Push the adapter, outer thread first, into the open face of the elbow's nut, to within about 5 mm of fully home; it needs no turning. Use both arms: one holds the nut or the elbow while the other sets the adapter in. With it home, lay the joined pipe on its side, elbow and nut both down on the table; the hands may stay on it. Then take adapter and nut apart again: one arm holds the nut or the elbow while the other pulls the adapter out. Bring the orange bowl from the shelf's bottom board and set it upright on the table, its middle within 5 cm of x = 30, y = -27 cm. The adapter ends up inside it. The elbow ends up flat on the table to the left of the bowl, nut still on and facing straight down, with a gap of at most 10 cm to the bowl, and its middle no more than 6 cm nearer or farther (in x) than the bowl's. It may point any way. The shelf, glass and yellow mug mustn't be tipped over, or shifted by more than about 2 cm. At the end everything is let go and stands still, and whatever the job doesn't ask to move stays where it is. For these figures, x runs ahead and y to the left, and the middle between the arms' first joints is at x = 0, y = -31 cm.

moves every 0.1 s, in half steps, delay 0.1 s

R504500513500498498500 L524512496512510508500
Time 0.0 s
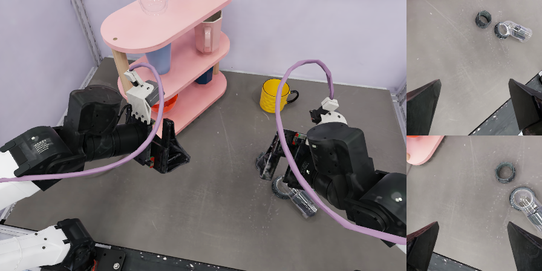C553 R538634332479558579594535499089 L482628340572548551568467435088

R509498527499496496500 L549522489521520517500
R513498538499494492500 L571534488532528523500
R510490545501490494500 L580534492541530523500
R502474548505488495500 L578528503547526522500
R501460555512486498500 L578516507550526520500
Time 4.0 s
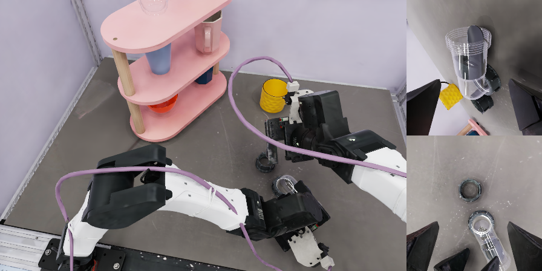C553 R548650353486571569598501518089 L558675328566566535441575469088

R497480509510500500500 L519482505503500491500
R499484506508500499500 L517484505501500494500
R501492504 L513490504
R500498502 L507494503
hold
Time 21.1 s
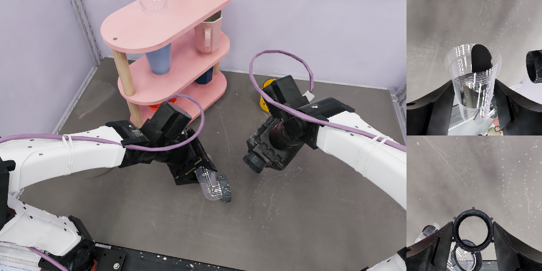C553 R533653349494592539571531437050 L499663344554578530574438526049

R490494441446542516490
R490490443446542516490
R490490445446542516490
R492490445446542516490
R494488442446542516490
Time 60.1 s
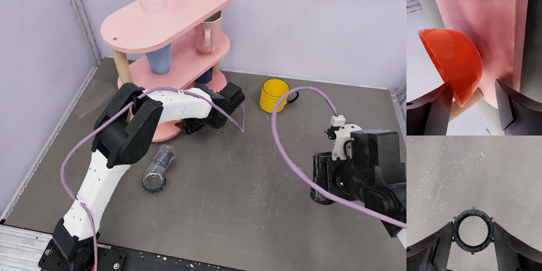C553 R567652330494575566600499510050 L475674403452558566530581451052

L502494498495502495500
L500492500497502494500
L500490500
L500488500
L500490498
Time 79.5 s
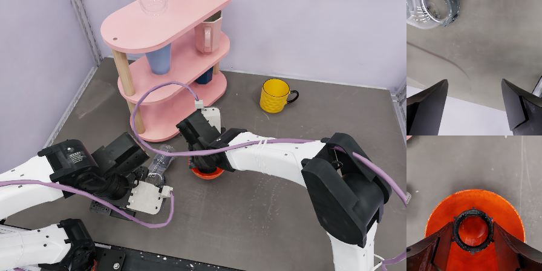C553 R499677364495575566600499509050 L444665331509595529476530408069

R502502498500500498514
R505498503
R501494506
R501492508
R499492508
R502476498
R502458487
R504438475
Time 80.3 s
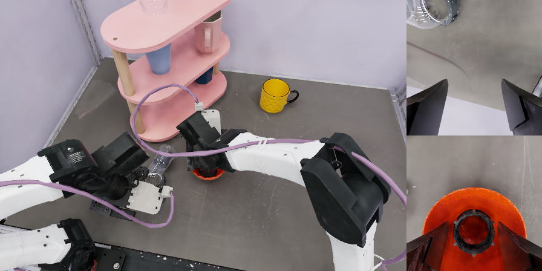C553 R500678362495577563599499510063 L444665331510595529476530408069

R504414465506502501500
R500386455509502505509
R502370451509504506509
R505364446509504506514
R506362444507506505509
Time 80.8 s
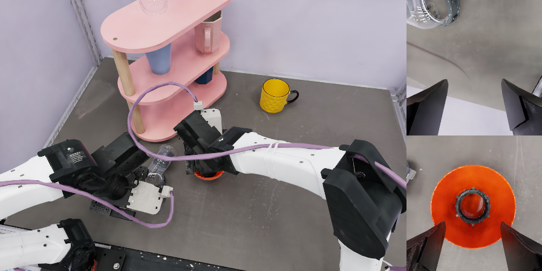C553 R501667353495578562599497511073 L444665331510595529476530408069

R504390463507506505506
R502418479507506505500
R507448495507506503500
R508464499507506503500
R500462502509504505500
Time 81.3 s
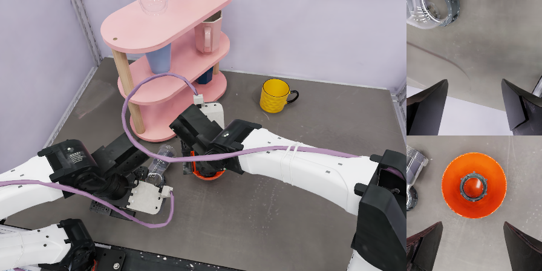C553 R502658348496578562599496511079 L444665331510595529476530408069

R497460505509504506500
R493462505509502506500
R493472505507500505500
R496490503
R500504500
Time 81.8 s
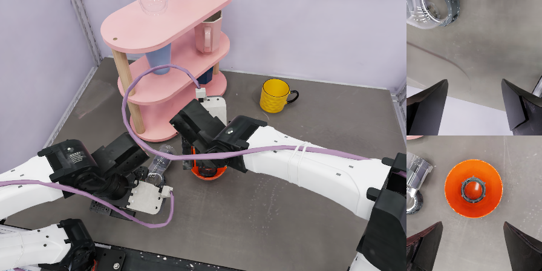C553 R501652349495575566600499509079 L444665331510595529476530408069

R500510500
R500510500
R500510498
R500510498
R500510500
R500508498
R500508498
R500508498
R500508498
R500508498
R500508500
R498508500
R498506500
R498504500
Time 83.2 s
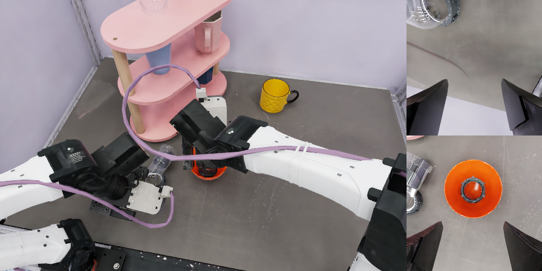C553 R501652349495575566600499509079 L444665331510595529476530408069

R498506500
R500506500
R500506500
R500506498
hold
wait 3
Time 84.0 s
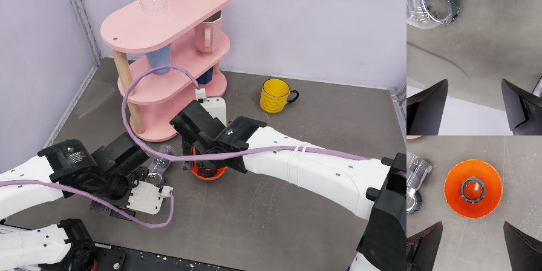C553 R501653349495575566600498509079 L444665331510595529476530408069

hold
hold
hold
hold
hold
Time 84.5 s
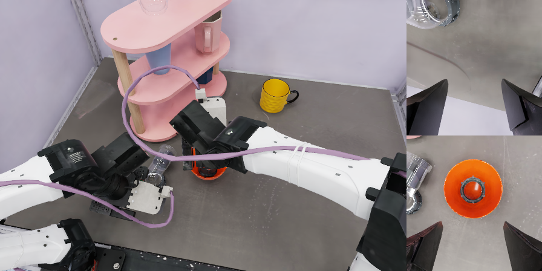C553 R501653349495575566600498509079 L444665331510595529476530408069

done
